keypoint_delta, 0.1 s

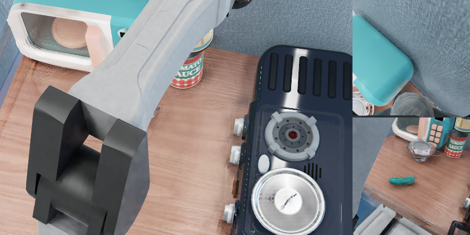R 19 636 516, -33 71 62, 86 -6 52, 62. Camera 793, 0 88 48, 100 0 0

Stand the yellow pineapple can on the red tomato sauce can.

R497500501528491521458497481
